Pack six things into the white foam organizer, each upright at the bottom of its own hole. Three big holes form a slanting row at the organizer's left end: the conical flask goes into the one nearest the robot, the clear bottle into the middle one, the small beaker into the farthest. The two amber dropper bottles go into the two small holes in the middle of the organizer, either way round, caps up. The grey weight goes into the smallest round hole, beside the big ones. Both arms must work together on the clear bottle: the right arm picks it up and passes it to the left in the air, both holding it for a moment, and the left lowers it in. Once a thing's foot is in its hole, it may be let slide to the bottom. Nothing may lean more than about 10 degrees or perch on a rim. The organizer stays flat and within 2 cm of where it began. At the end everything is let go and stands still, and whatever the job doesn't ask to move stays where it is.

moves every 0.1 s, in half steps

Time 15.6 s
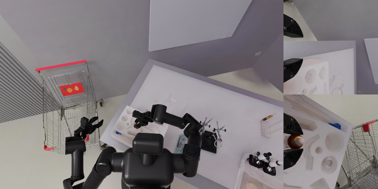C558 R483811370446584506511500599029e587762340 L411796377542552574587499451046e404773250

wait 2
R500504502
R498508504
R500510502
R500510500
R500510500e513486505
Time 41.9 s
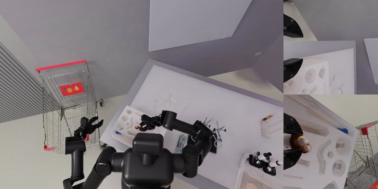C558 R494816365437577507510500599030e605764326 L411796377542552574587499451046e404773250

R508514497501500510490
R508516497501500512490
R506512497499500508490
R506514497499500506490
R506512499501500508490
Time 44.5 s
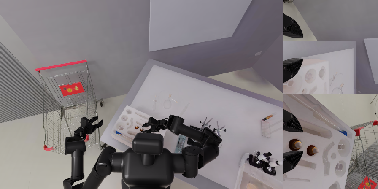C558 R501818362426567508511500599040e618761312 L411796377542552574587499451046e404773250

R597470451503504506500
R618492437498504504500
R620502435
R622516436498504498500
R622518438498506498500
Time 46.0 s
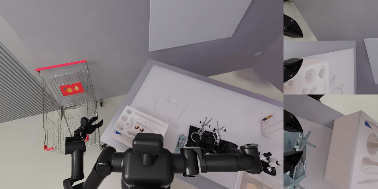C558 R592831322436575518526499597040e637708280 L411796377542552574587499451046e404773250

R621566463495510489500
R615576469495510489500
R598588479497510488500
R584596491497510490500
R552580498497508494500
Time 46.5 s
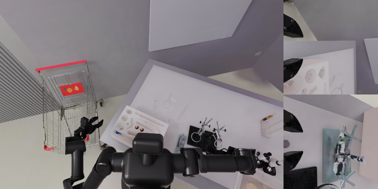C558 R616851317444580520534500594040e639724280 L411796377542552574587499451046e404773250

R531560505498506496500
R513528505
R504508504
R504500504
R502500504
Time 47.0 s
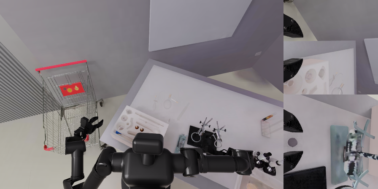C558 R619857317445581520536501593040e638730280 L411796377542552574587499451046e404773250

R502500504
R500500504
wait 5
R502516500
R506530497502502500500
R504534496
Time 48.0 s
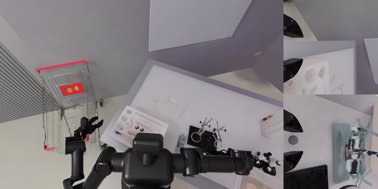C558 R619860318445581522537499593040e638734280 L411796377542552574587499451046e404773250

R503532492
R501518494498500500472
R502506496498500500472
R502500498500500500479
R500500498500500500491
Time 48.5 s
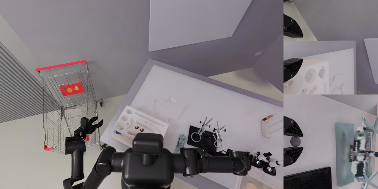C558 R620863317445581522537500593022e637736280 L411796377542552574587499451046e404773250

R500500498500500500491
R500500498500500500491
R494474499
R488448501
R471412507500500502490
R451390513502500504490
R428388522503498508490
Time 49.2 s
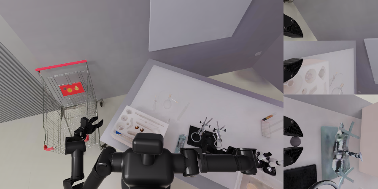C558 R613845318444580522537500593022e638718280 L411796377542552574587499451046e404773250

R410398528503498508490
R395414534505498510490
R385426537505496510490
R378442539503496510490e490460517
R372450544505496511490e494478519
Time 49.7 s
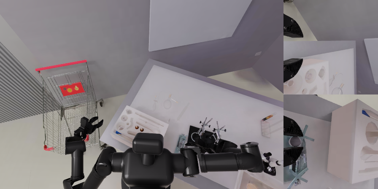C558 R586826327438575524535500593022e636703282 L411796377542552574587499451046e404773250

R367462537503494512490
R367470539503496512490
R366472545505496511490
R366472547505494511490
R366470549505494511490
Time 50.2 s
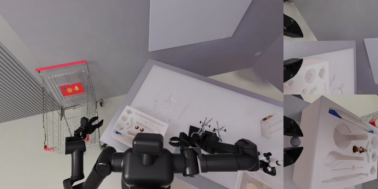C558 R557821336432570523533501595022e638709284 L411796377542552574587499451046e404773250

R367468551505496510490
R369466552505496508490
R369464556505496508490
R370464560505496506490
R370464562505494506490
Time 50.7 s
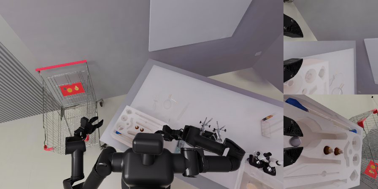C558 R522816350429567521530501596022e632746291 L411796377542552574587499451046e404773250

R370460566504494504490e410660576
R377464570e390636595
R375464574504498502490
R377472572502496498490
R377486570
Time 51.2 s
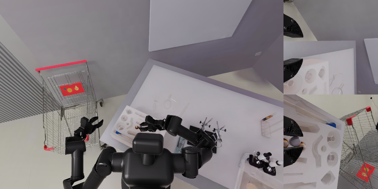C558 R494811365429568520527500596022e608773313 L411796377542552574587499451046e404773250

R379500568
R389528556
R399546547
R431552530
R457546515
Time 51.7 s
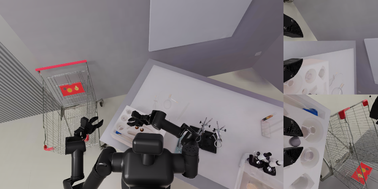C558 R468817378428567520526500596022e583777327 L411796377542552574587499451046e404773250

R483526506
R494508501
hold
hold
R498502502
R494508503500500502490
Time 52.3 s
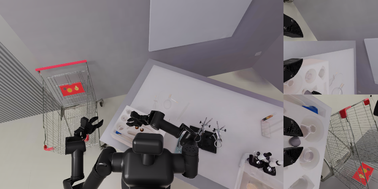C558 R466821380429567520526500596022e581778327 L411796377542552574587499451046e404773250

R494512503
R494514501
R498510498
R502506498
R502506498499500494490
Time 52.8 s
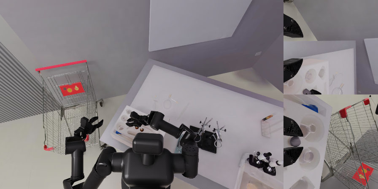C558 R465823380429567519526500596022e580778328 L411796377542552574587499451046e404773250

R500508500497500488490
R494506501496500484490
R494506505496500482490
R494506503496500480490
R494506505496500478490
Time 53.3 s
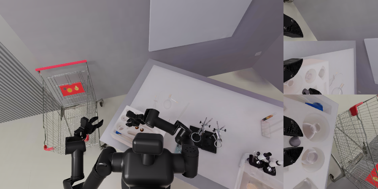C558 R464826380440579517527500596022e572775333 L411796377542552574587499451046e404773250

R494502503497500488490e475474529
R496498502e498484516
hold
hold
hold
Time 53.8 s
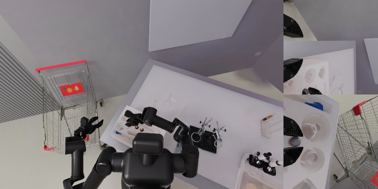C558 R464826380443581516527500596022e569772336 L411796377542552574587499451046e404773250

R502500502500500500514
R502500502500500500513
R502500500500500500510
hold
hold
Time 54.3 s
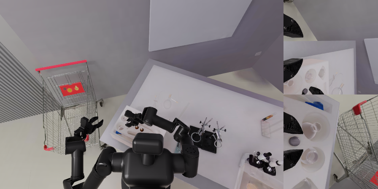C558 R464826380443581516527500596033e570772336 L411796377542552574587499451046e404773250

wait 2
R504474498
R510448497
R530420499
R551408492
R548424497e538472516
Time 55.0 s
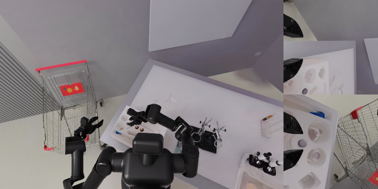C558 R471811376443581514526501597033e573770338 L411796377542552574587499451046e404773250

R534442498e532470517
R521470508
R507488507
hold
hold
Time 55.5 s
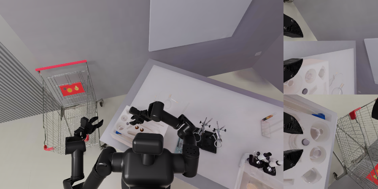C558 R475806377443581516527500596033e577766339 L411796377542552574587499451046e404773250

hold
hold
hold
hold
hold
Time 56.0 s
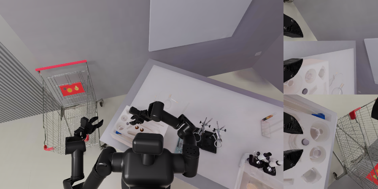C558 R475806377443581516527500596033e577766340 L411796377542552574587499451046e404773250

hold
hold
hold
hold
hold
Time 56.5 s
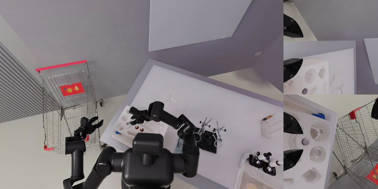C558 R475806377443581516527500596033e577766340 L411796377542552574587499451046e404773250

done
